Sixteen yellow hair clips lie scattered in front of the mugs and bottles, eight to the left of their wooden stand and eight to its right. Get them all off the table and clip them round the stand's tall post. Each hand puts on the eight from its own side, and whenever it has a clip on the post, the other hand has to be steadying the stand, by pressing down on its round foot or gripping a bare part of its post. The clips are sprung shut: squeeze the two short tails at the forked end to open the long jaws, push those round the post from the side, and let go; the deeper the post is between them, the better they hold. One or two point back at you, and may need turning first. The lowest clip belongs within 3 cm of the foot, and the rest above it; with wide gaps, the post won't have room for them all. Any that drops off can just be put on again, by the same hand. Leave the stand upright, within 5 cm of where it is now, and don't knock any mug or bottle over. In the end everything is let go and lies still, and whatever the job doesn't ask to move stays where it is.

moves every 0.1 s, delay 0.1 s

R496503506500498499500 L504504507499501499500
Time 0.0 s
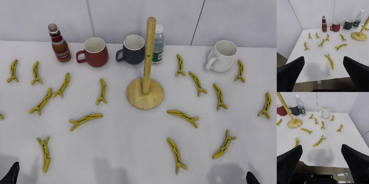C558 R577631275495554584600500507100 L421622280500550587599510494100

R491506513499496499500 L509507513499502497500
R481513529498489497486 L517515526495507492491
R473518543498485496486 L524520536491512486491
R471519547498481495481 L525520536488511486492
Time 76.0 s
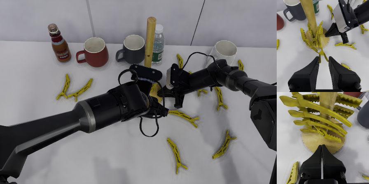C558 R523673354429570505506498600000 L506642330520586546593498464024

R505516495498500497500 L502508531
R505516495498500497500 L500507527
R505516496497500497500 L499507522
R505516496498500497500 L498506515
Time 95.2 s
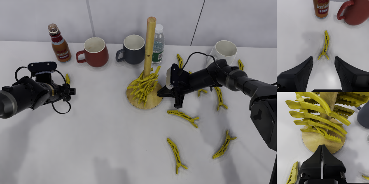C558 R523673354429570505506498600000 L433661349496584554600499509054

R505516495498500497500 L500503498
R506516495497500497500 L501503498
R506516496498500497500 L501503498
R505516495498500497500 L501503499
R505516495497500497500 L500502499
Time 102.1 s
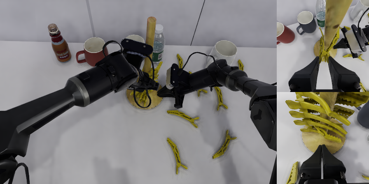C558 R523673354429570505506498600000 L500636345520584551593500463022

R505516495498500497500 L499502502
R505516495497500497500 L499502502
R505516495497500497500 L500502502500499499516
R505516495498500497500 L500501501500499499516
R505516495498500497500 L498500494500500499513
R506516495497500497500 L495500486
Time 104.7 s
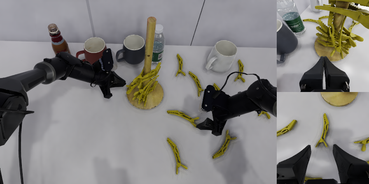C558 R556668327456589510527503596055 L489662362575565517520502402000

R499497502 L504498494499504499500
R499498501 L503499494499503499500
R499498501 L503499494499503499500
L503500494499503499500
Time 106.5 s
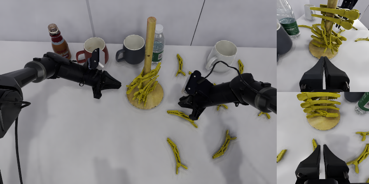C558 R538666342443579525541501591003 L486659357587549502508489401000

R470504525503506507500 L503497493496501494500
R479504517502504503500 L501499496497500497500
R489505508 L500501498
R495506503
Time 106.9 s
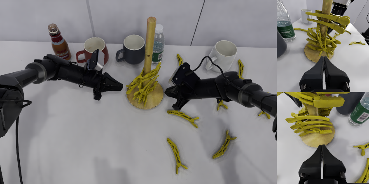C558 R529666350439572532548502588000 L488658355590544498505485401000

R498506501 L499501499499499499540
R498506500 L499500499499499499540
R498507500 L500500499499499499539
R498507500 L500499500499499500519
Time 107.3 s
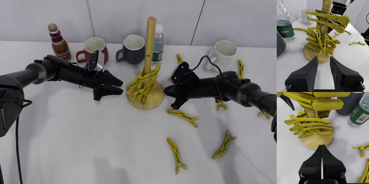C558 R528666351439572533549501587000 L488658355590544497505484401030

R499505500 L499499500500499500506
R499502500
hold
hold
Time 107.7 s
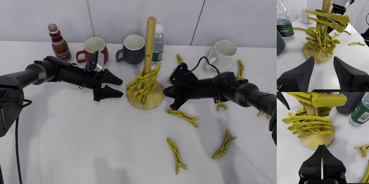C558 R528667351439573533548501587000 L488659354590543497505483402049

hold
hold
hold
hold
hold
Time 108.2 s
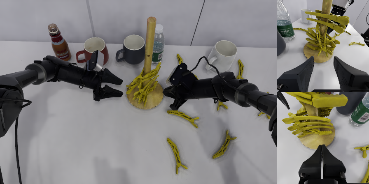C558 R528667351439573533548501588000 L487658354590543498506483402049

hold
R498503501 L502502501
R495505503 L504503501500500499500
R491509506 L510505501500500498500
R488511508 L514507501499500496500
R488511507 L517510500499501496500
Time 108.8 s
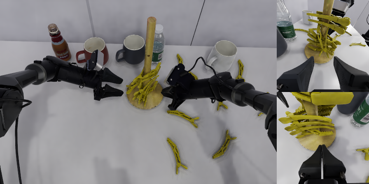C558 R526669352440573532547501588000 L488658355591542499507484402049

R491510506 L517511499499501497500
R495507504 L514508499
R497505503 L511506500500501498500
R500508500 L508504500
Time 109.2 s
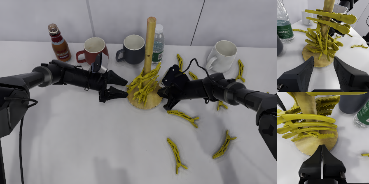C558 R524673354440573532547501588000 L492660355592539499506483402049

R501512497 L506504500
R503513495 L505502499
R504517493 L505502499
R505517492 L505502499
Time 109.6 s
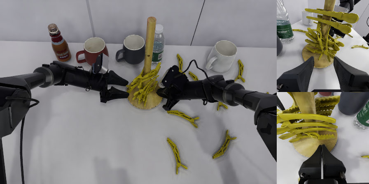C558 R523673355439572534547499588000 L492661355592538499507482402049

R506518491497500499500 L505502499
R506518491496500499500 L504501499
R505518490495500499500
R505518490495501499500
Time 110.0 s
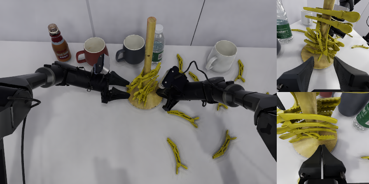C558 R523673355438570535547497588000 L493662355592538498506482402049

R505518490495501499500
R505518490495501499500
R505518490495501499500
R505517491495500498500
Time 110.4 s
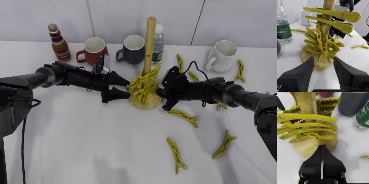C558 R523673355438570535547497588000 L494662355592538498505483402049

R505516492496500498500
R505516491496500498500
R505516491496500498500
R504516492496500498500
R504514493497500498500
R504514493497500498500
R504514493497500498500
R504514493497500498500
R504514493497500498500
R504514493497500498500
R504514493497500498500
R504514493497500498500
R504514493497500498500
R504514493497500498500
R504514493497500498500 L500500500500500500460
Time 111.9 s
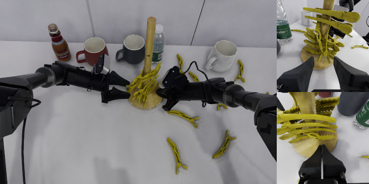C558 R523673355438570536548498588000 L494662355592538498505482402049

R504514493497500498500 L500500501500500500460
R504514493497500498500 L500500501500500500464
R504514493497500498500 L500500500500500500477
R504514493497500498500 L494500500500499503477
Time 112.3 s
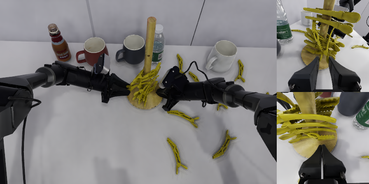C558 R523673355438570536548498588000 L494662355592538498505483402023

R504514493497500498500 L489500500501499506477
R504514493497500498500 L479500501503498513490
R504514493497500498500 L470500502505496519490
R504514493497500498500 L464501503506494523490
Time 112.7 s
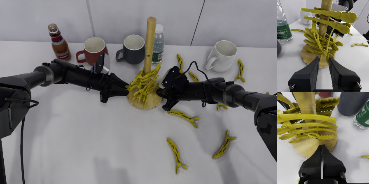C558 R523673355438570536548498588000 L492661355590544498505486401023

R504514493497500498500 L461502503506493525490
R504514493497500498500 L460502503506493524490
R504514493497500498500 L459502503506494523490
R504514493497500498500 L468498496504495515490
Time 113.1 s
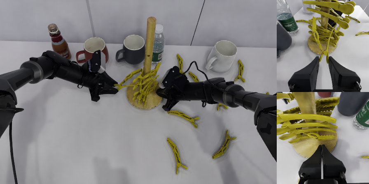C558 R523673355438570536548498588000 L482659355577564506511496401023

R504514493497500498500 L477493488501495509490
R504514493497500498500 L483480470498488506490
R504514493497500498500 L483469457496480506490
R504514493497500498500 L485462449495473507490
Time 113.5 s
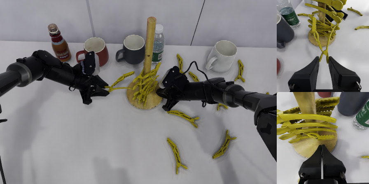C558 R523673355438570536548498588000 L475654349569571512519498402023

R504514493497500498500 L488460446495469508490
R504514493497500498500 L493466450495470507490
R504514493497500498500 L495471457496471507490
R504514493497500498500 L500478465496474506490
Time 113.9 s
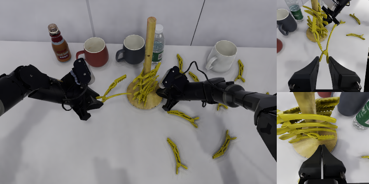C558 R523673355438570536548498588000 L472641330558577525546495411023

R504514493497500498500 L503481470497476505490
R504514493497500498500 L509485475498478504490
R504514493497500498500 L514488479498479503490
R504514493497500498500 L523491485498479503490
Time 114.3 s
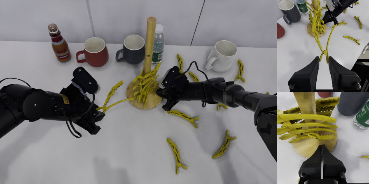C558 R523673355438570536548498588000 L475635318545583533566494425023

R504514493497500498500 L531491490499479502490
R504514493497500498500 L539491505499477503490
R504514493497500498500 L545494518499475504490
R504514493497500498500 L538495534499476504490
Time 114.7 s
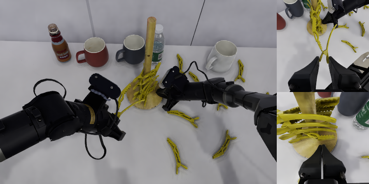C558 R523673355438570536548498588000 L484633313535586538579495439023

R504514493497500498500 L528496543499478504490
R504514493497500498500 L516496539500484503490
R504514493497500498500 L509497531501489502490
R504514493497500498500 L502497520502494500490
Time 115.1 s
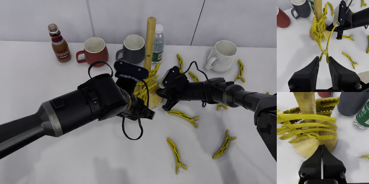C558 R523673355438570536548498588000 L496632322520589541592498460023

R504514493497500498500 L499497514503496500490
R504514493497500498500 L498497510503498500490
R504514493497500498500 L498497509503498499490
R504514493497500498500 L499497508503499499490
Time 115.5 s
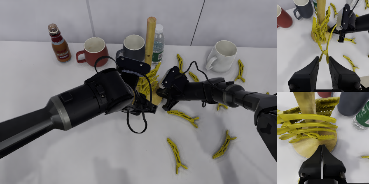C558 R523673355438570536548498588000 L496632325517589541593499463023

R504514493497500498500 L499497508503499499490
R504514493497500498500 L500497507
R504514493497500498500 L500497505
R504514493497500498500 L501498503
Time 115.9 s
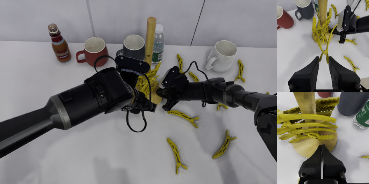C558 R523673355438570536548498588000 L496632326517589543593499464023

R504514493497500498500 L501499502
R504514493497500498500
R504514493497500498500
R504514493497500498500
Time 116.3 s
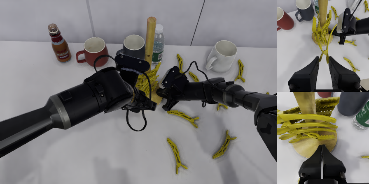C558 R523673355438570536548498588000 L496632327518588544593499464023

R504514493497500498500
R504514493497500498500 L504500505498496497490
R504514493497500498500 L508500511496492494490
R504514493497500498500 L511501520494487491490
R504514493497500498500 L513503524492485489490
R504514493497500498500 L513504525493489492490
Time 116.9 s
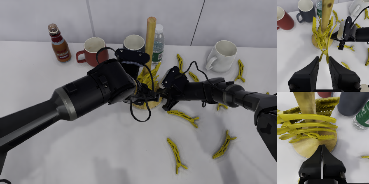C558 R523673355438570536548498588000 L498631331519588544595494470023

R504514493497500498500 L512505525495494496490
R504514493497500498500 L510505521497498499490
R504514493497500498500 L508505518
R504514493497500498500 L505504512
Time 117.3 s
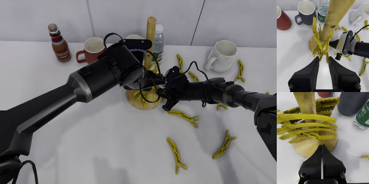C558 R523673355438570536548498588000 L503632340521588543597486481023

R504514493497500498500 L503503507
R504514493497500498500 L500502502
R504514493497500498500 L499502500
R504514493497500498500 L499502499
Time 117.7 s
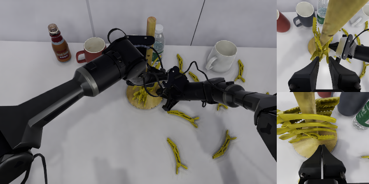C558 R522673355437569536548498588000 L504633343521588542597486481023

R504514493497500498500 L499502499
R504514493497500498500 L500503499
R504514493497500498500 L500502499
R504514493497500498500 L499502499499500501519
R504514493497500498500 L499502499499500501519
R504514493497500498500 L498502491499500500516
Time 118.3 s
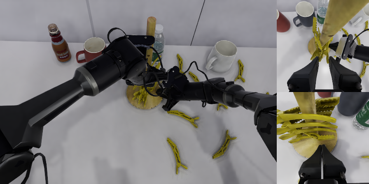C558 R522673355437569536548498588000 L504633344521589541597486481032

R504514493497500498500 L498500482
R502503497497500498500 L494498463502511499494
R499492501497500498500 L495494448505521497494
R511489492496499497514 L491497460508527495491
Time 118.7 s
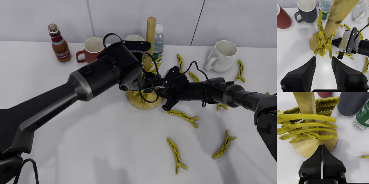C558 R522673355437570535548499588000 L501634340520590540597487480039

R524486485498498496507 L488502478508527495494
R541484472498493492525 L487510501509527495490
R552481463497490489521 L487516515509527496493
R556479458496488487537 L491517521509527496491
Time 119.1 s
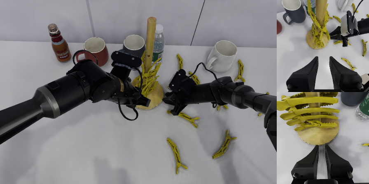C558 R532674347442577527545502589021 L496636332537585537584486448026

R555477458497487486525 L494517522509527496494
R548479463498489488516 L496520521508527496491
R542482468499490489505 L496522520507527496494
R529484479500494493500 L496525522508528496492
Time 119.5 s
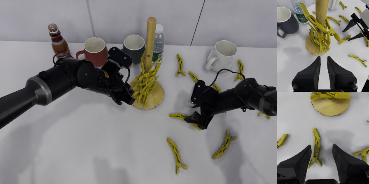C558 R550671332451586513532503595054 L493642341551581530564487424014

R519484488501496496500 L496525523508530496494
R509485496503499499500 L496527527509534496490
R504485501503500500500 L495528530510538495493
R501485504504500501500 L495528529509536495500
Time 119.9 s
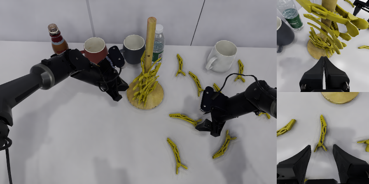C558 R556670327456589508528505596055 L491651350561577520540492409000

R500485505504500501500 L495527526508532495500
R500485506504500501500 L498519518505523496500
R499485506504500501500 L501513511503517497500
R500487506504500501500 L503505503501509497500
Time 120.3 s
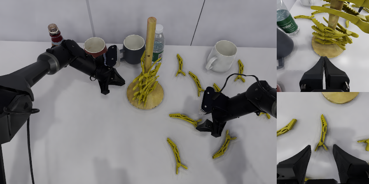C558 R556670326455589508528505596055 L489662363569573503504501400000

R500490506503501500500 L504500498500505498500
R500494505 L504497496
R499497503 L504496496
L504497496
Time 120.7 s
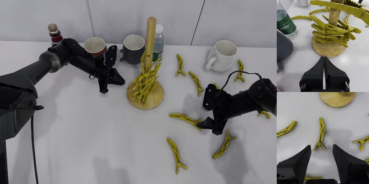C558 R556667327455589511528502596055 L489663364569572501499502400000

L504497496
L504497496
L503498497
L503498498
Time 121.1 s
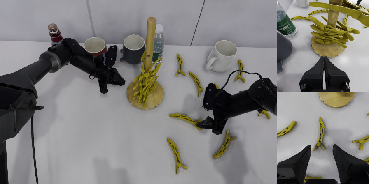C558 R556667328455589511528502596055 L489663363570572499498501400000

L502499499
L502499499
L502499499
hold
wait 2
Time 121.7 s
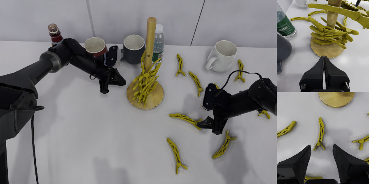C558 R556667328455589511529502596055 L490663363570571499498500400000

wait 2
R501511497501497500500 L503502499
R501523493500495500500 L507503499
R501527491500495500500 L513507498
R500527489498496501500 L518512497
